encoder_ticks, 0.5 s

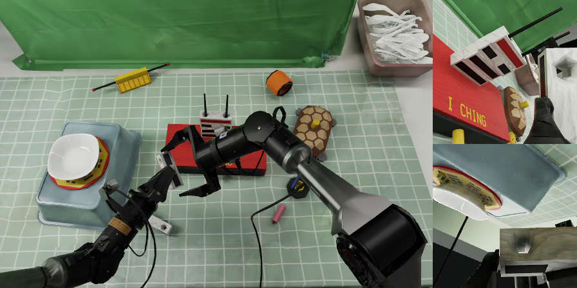R joints 33 104 -80 58 58 60, 269 71 200, -12 80 -59, -84 -40 -37, 98. L joints -52 74 -12 -27 -56 -48, 265 98 192, 87 -48 -8, -18 -46 87, 24. Camera 6 -30 848, 45 2 -89, 2 -100 -2
2420,3232,1134,2710,2703,2729,98,1454,2891,1910,1735,1409,1501,24

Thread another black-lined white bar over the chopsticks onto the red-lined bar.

2438,3251,1130,2724,2670,2709,99,1454,2891,1910,1735,1409,1501,0
